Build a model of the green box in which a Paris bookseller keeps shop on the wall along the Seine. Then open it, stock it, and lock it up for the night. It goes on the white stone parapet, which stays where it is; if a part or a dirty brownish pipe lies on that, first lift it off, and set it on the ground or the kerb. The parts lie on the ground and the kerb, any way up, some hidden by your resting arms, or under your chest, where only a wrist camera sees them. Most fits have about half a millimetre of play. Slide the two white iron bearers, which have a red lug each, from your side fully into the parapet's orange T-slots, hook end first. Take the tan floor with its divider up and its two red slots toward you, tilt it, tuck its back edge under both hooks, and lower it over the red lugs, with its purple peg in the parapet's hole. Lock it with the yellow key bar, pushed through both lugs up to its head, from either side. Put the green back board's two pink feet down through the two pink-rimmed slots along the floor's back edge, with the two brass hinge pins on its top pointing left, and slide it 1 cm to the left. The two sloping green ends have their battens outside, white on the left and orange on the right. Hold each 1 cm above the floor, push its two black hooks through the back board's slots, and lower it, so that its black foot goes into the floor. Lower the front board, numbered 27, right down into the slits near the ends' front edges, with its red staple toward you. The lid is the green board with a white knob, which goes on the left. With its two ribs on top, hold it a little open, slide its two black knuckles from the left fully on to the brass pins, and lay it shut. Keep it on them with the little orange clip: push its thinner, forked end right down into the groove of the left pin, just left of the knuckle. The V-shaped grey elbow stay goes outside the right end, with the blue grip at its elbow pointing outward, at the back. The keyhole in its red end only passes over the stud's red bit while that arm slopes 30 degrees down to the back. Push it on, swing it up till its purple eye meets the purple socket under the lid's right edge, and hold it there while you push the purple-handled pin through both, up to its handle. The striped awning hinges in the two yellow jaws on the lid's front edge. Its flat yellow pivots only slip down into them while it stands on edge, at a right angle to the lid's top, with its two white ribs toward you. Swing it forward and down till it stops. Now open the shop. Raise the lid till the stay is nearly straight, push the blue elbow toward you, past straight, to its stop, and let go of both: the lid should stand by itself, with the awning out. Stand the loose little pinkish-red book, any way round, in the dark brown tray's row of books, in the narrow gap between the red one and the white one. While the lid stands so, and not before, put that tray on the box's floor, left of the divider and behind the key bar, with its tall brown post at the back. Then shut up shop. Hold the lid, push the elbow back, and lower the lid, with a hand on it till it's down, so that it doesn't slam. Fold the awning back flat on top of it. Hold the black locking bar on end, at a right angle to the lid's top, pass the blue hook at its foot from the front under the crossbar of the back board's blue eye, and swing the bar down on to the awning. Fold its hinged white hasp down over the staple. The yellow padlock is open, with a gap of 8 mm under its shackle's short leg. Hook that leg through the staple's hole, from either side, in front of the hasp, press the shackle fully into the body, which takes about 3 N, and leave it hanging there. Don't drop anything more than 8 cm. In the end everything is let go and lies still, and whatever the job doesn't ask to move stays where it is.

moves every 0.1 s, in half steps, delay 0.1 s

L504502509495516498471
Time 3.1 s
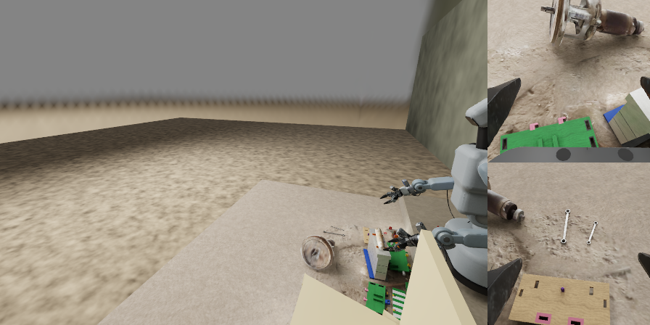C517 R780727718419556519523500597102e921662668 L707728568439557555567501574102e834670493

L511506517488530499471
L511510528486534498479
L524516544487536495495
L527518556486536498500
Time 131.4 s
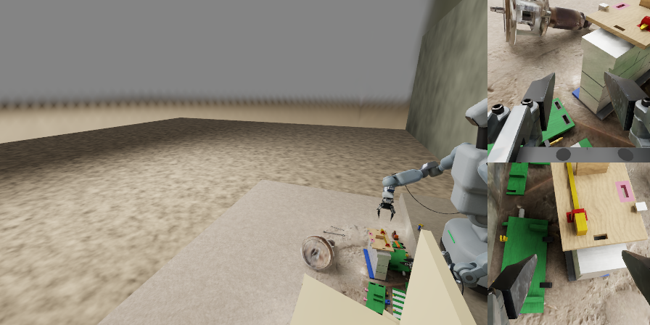C517 R761739663468578446410492542079e871655709 L732749560450540577584498555045e827657478

R527486532486512511500 L471556492490484489500
R524490531486514513500 L474558493490484489500
R524492531485514514500 L470566488488482488500
R527494532486512511500 L474562493488484490500
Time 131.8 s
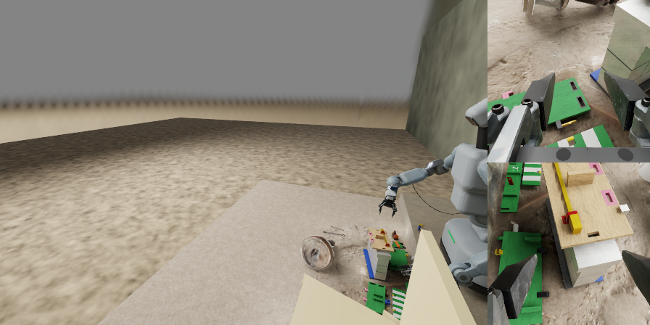C517 R765735668455567441415488551079e882651710 L725761557445551566576497565045e827662482

R521496534486514511500 L473562491488484490500
R521496534486514513500 L473566491489484487500
R522500532487514511500 L473562491489484487500
R519500531486514511500 L472562489488482488500
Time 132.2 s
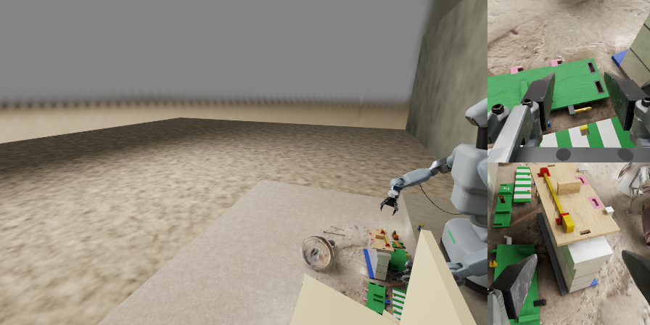C517 R769733674444555439421486559079e890648709 L719774555442560555567497574045e824668488

R518498529485514514500e527508482 L473566491488482488500
R518502529486514511500e524510481 L475562494488484490500
R516502523487512511500 L477554494491486491500
R513500518489510510500 L481546494491488491500
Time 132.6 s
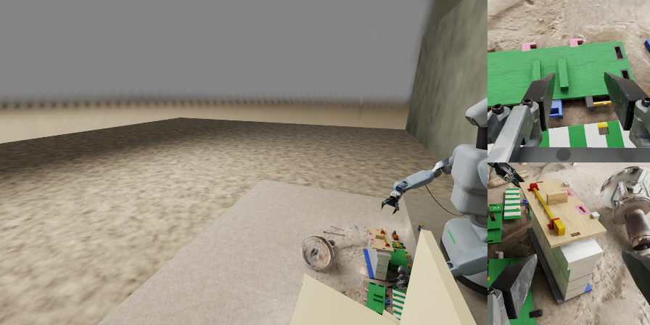C517 R773732680433541439429485568079e895649707 L713787553441570541557499582045e820675496

R511500517490510507500 L485538492492490493500
R508500512492508506500 L489530496495492494500
R507500510494506505500 L493528495495492494500
R505500506495506504500 L495522498496494495500
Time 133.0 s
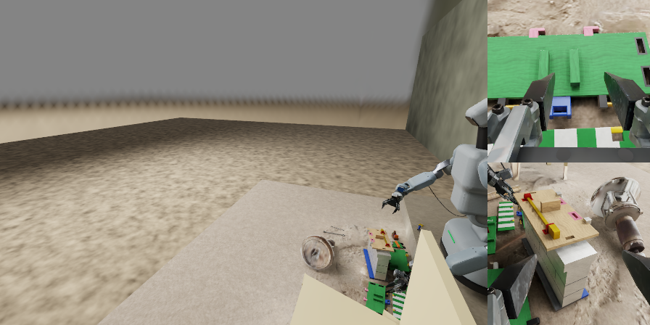C517 R774731682428535440433485572079e896650705 L710793552442574534551501586045e817678501

R508498507494506505500e513516480 L498512501
R509496509490508507500e515522475 L502506499
R511496513491510509500 L504504498
R511496513491510509500 L504504498
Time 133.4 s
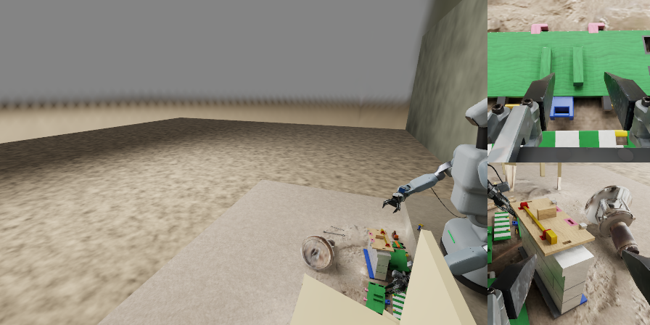C517 R776730683424528441436486576079e898653702 L709795552442575533550501587045e816679502

R510496511490508507500
R507500505495504503500
R504502503e506512486
Re505512487
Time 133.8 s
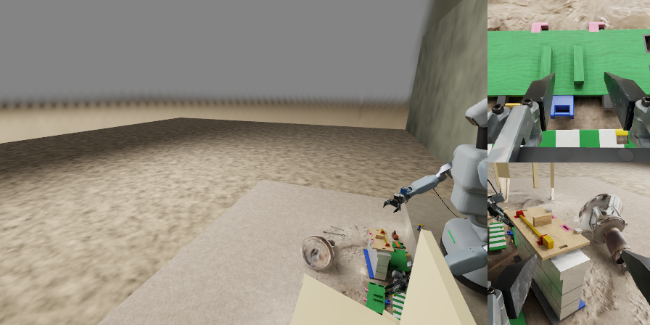C517 R777730685421523443440487579079e900654700 L709795552442575532550501587045e816679502

hold
hold
hold
hold
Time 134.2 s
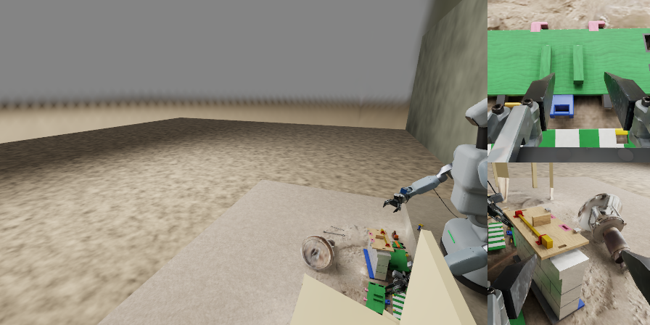C517 R777730685420522444440487579079e900655699 L710795552442575532550501587045e815679503

L486520509500500500485
L475536517500500500485
L472536520500500500489
L477530511
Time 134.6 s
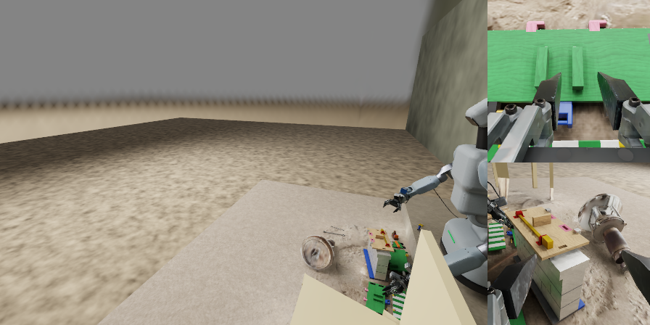C517 R777730685420522444440487579079e900655699 L707799554442575532550501587032e812681506

L486518507
L487514506
L487514506
L488512508
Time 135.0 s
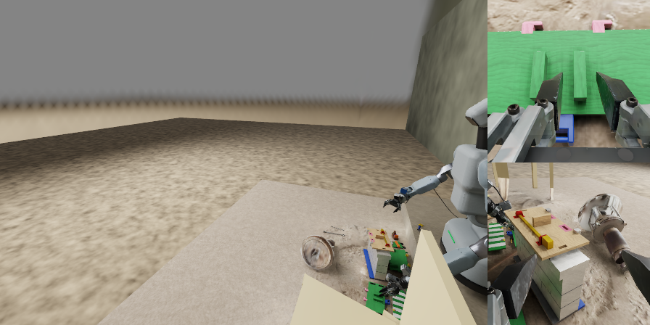C517 R777730685420522444440487579079e900655699 L704804555442575532550501587031e807683511

L491508504
L492508506
L492510506
L490510507
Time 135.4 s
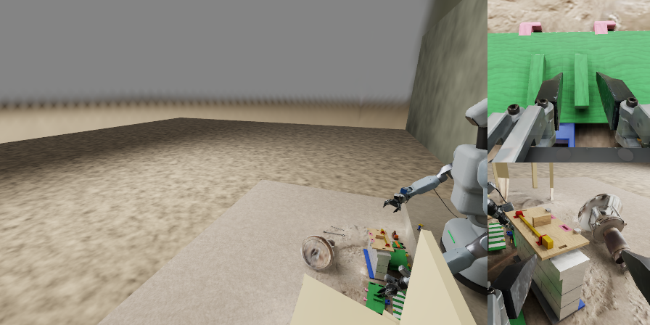C517 R777730685420522444440487579079e900655699 L702806557442575532550501587031e804684514

L491508504
L493504504
hold
hold
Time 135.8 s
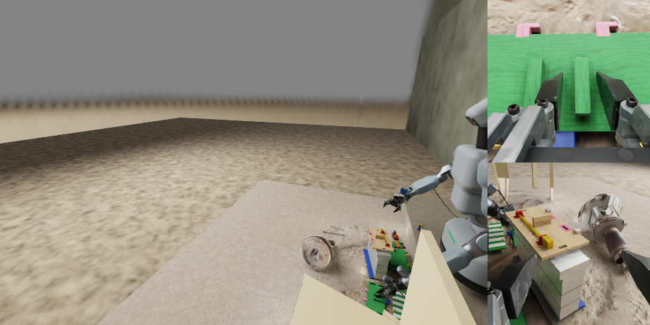C517 R777730685420522444440487579079e900655699 L701807557442575532550501587031e802684516

hold
L501500502503500501470
L501500502503500501470
L499500498500500500481
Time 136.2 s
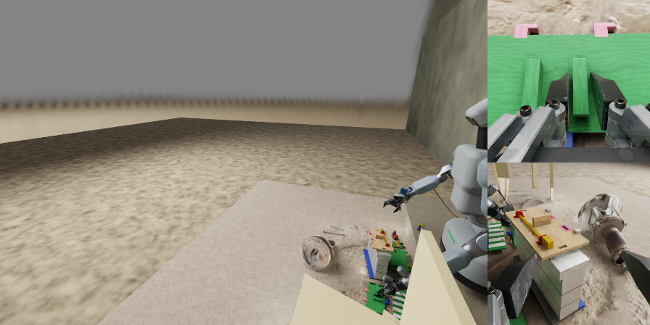C517 R777730685420522444440487579079e900655699 L701807557442575533550501587016e802684516

L499498498500500500489
L497498499500500500489
L497498499500500500489
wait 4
L499470498
L497442499
L493428499494510505490
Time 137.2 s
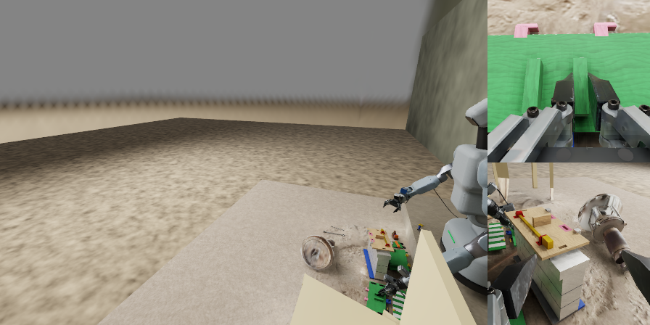C517 R777730685420522444440487579079e900655699 L702805557443576532550501586012e804683513

L494432501487518511490
L496440502482524513490
L503446505479528512490
L496444506477530511490
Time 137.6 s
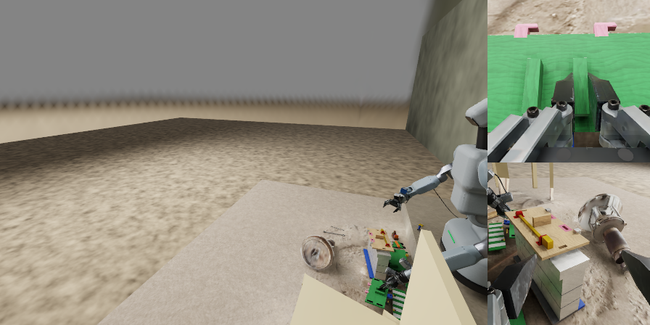C517 R777730685420522444440487579079e900655699 L702793555443576531561513578012e808679503

L493444508478528513490
L490442516479528512490
L492446520478528511490
L485444523479530512490
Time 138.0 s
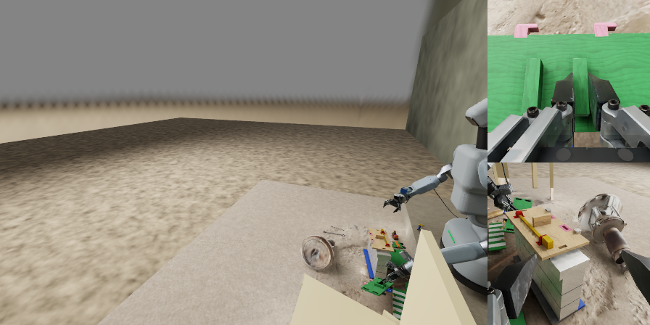C517 R777730685420522444440487579079e900655699 L701783555444577529573531560012e805673494

L483444528479530512490
L482444531479528512490
L479442535479528512490
L480444536479528512490
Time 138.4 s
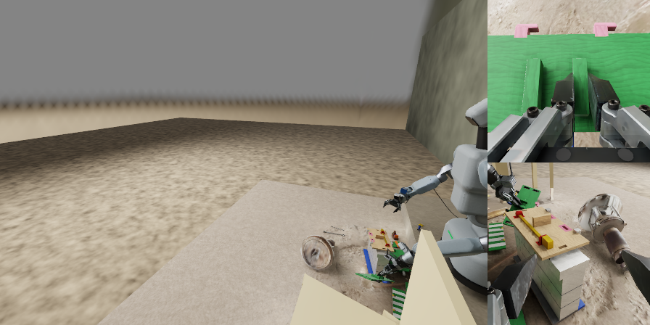C517 R777730685420522444440487579079e900655699 L698773559443578527581545538012e799667489

L478444537479530512490
L481446543479530512490
L476446543479528512490
L479448548478528511490
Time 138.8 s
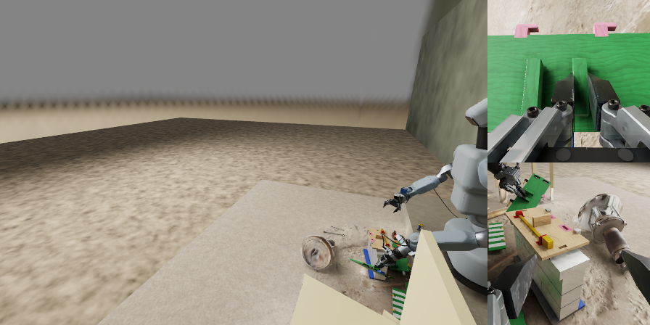C517 R777730685420522444440487579079e900655699 L694764565443578526582556512012e791662487

L479448548478528511490
L481448552479530512490
L480450550479530512490e464492513
L482452551479528512490e468496516
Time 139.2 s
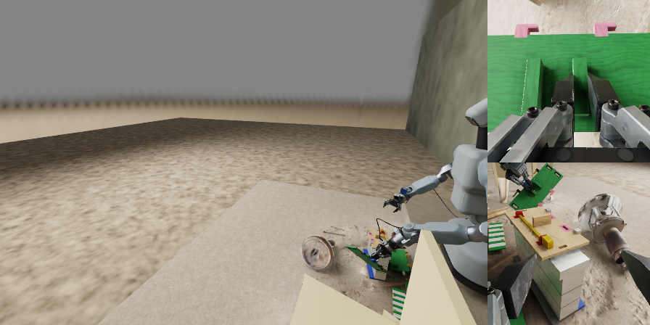C517 R777730685420522444440487579079e900655699 L691755572442578524577562485012e781659488

L483452553479528512490
L488454557478530511490
L487456555479528512490
L492458557479528512490e473504527
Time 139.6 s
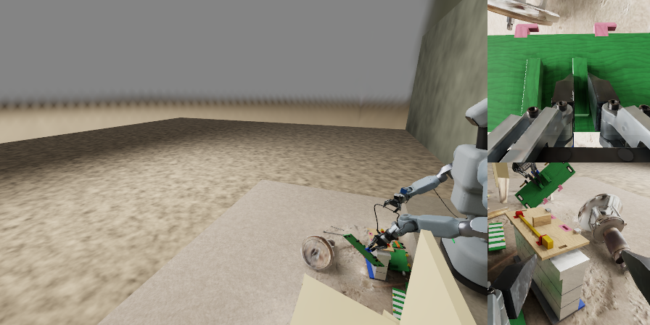C517 R777730685420522444440487579079e900655699 L688745583440577523565563457012e773657492

L497462557478528511490e478508528
L501464562480528510490
L500462560479528512490
L507466559479530512490
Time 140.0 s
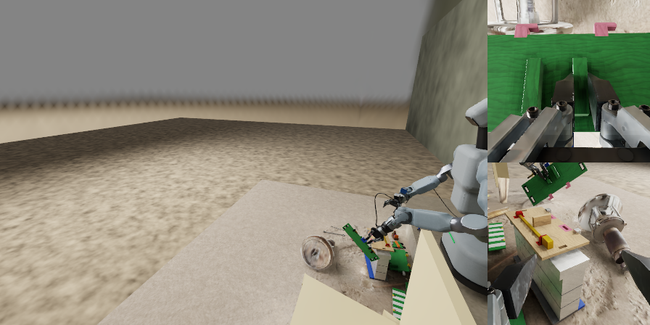C517 R777730685420522444440487579079e900655699 L687740591439576521552558437012e768657497

L512470561478530511490e480508532
L516474559478530511490e485512534
L522476563480528510490
L526478558478528511490
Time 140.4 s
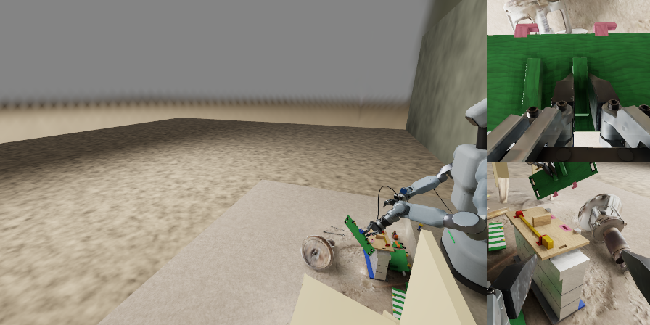C517 R777730685420522444440487579079e900655699 L690735601438575521532549419012e763658503

L532480560478530511490
L539484557478530511490
L543486557478528511490
L550490558478530511490
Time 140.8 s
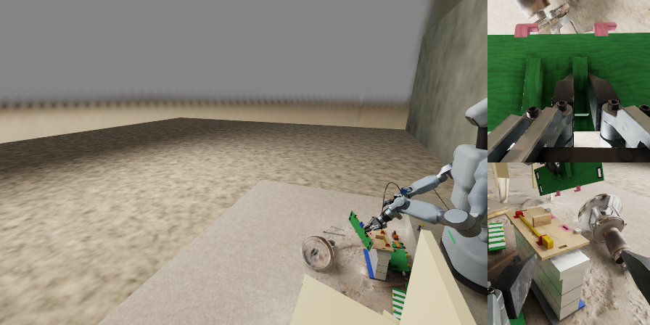C517 R777730685420522444440487579079e900655699 L696732611436574520512536407012e759658510

L553492559478530511490
L558498550480528510490
L563500547482526509490
L549500532486518507490
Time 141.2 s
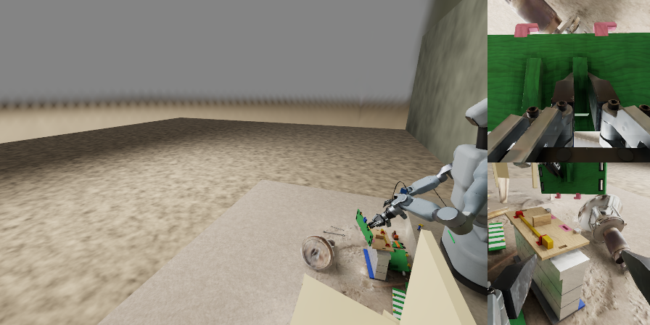C517 R777730685420522444440487579079e900655699 L708732621435572521488518402012e756660518

L550502534487518506490
L553502532486520507490
L559506534487520504490
L549508527489516505490e512520525
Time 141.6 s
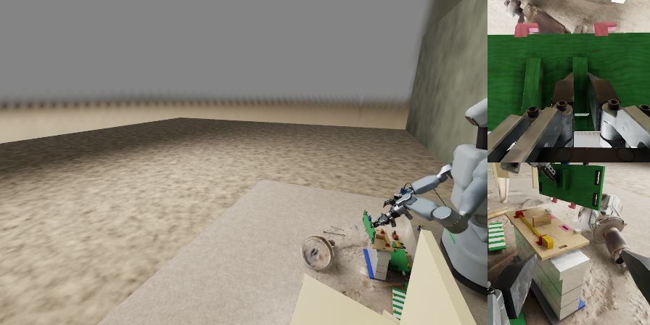C517 R777730685420522444440487579079e900655699 L717733626434572522477509403012e756662523

L537508522491512504490e514520520
L537514516492510502490
L524510513493508504490
L515506508495506503490
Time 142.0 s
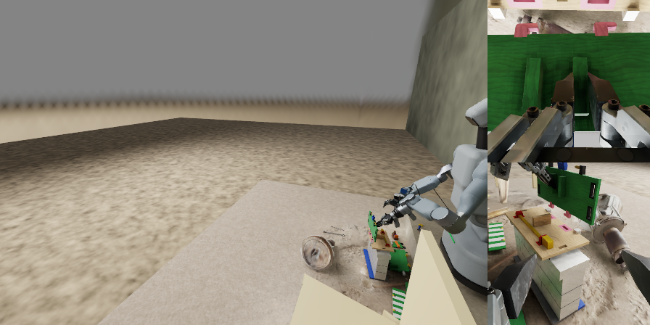C517 R777730685420522444440487579079e900655699 L725735629434572523469502405012e758665527

L507510505
L501512502
L501516502
L501514502e517514498
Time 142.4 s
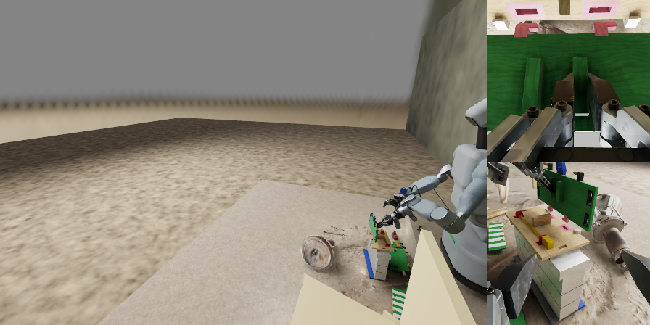C517 R777730685420522444440487579079e900655699 L726737630434572523467500406012e758666528

L499514503e517514498
L501514502
L497504504
L498500505
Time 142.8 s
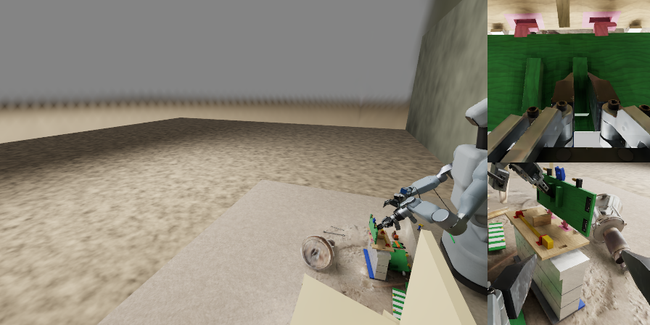C517 R777730685420522444440487579079e900655699 L727740630434572523467500406012e760668528

L498498505
L498498505
L497496504
L497496504
L499496503
L499496503
L498496505
L498496505
L499496503
L499496503
L498496505
L498496505
L499496503
L499496503
L498496505
L498496505
L499496503
L499496503
L498496505
L498496505
L499496503
L499496503
L498496505
L500500504
L500504504
L500506504
L500504504
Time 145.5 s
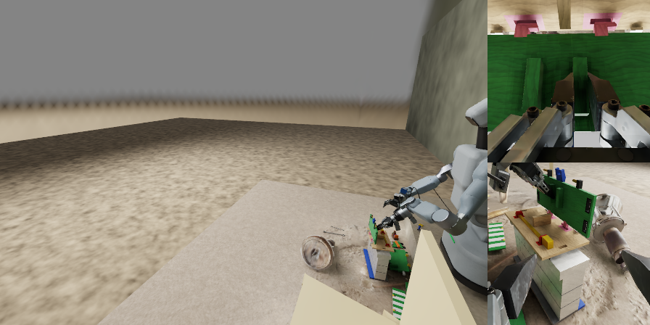C517 R777730685420522444440487579079e900655699 L727740630434572523467500406012e761668528

L500504504
L502504504e512510497
L502504504e513510496
L501506502
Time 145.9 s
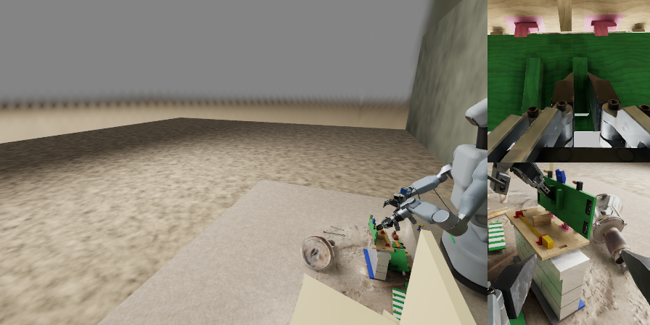C517 R777730685420522444440487579079e900655699 L727741630434571523467500406012e762669528

L501508502
L499508503
L500510500
L500512500
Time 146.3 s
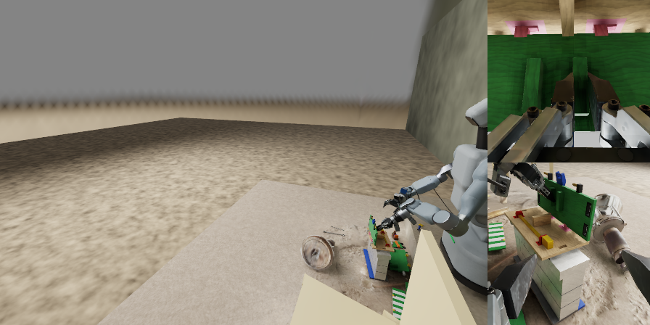C517 R777730685420522444440487579079e900655699 L727743630434571523467500406012e763670528

L500514500
L500514500e516512497
L500510500e516510497
L502504499
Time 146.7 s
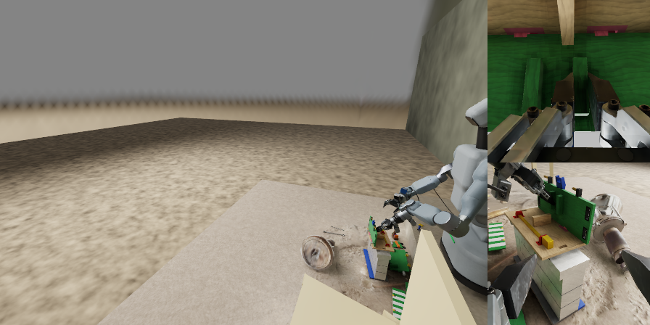C517 R777730685420522444440487579079e900655699 L727745630434571523467500406012e764671528

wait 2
L499502498
L498500496
L496500493
L497500490
L497500490
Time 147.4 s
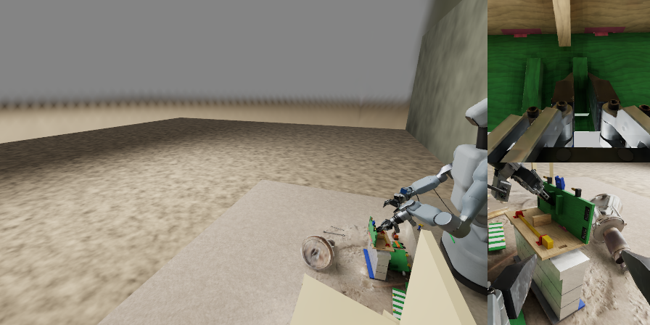C517 R777730685420522444440487579079e900655699 L726745629434571523467500406012e765671527

L497500490
L497500490e512504488
L498500492e514506487
L498502492
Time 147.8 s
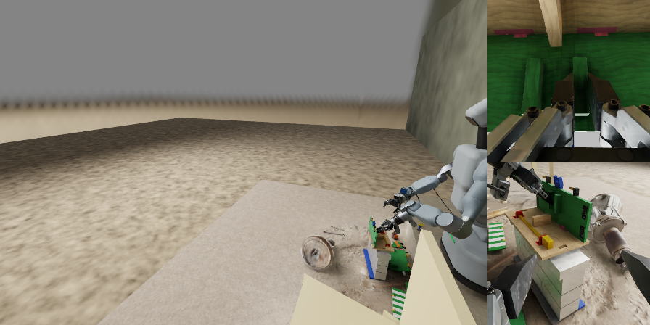C517 R777730685420522444440487579079e900655699 L726745628434571523467500406012e765671525

L497502490
L497500490
L497502490
L498502492
